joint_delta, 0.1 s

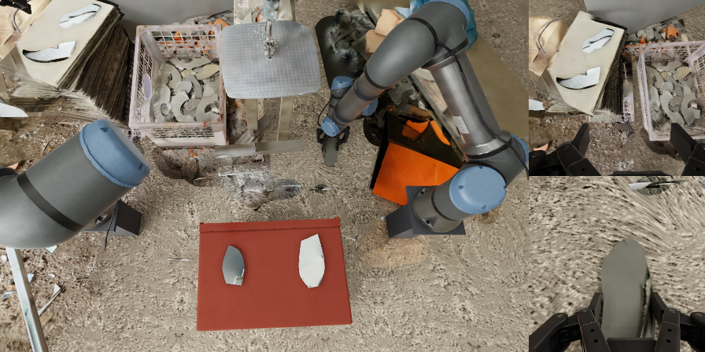R joints -48 -150 -110 -34 110 -143, 352 -292 -574, -50 0 -87, 0 100 0, 61. L joints -44 -54 -111 -85 71 41, 371 615 111, 47 1 -89, 0 -100 -1, 88. Camera -257 13 656, 36 -1 -93, 1 -100 1

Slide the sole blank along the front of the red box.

R500507497496500500460
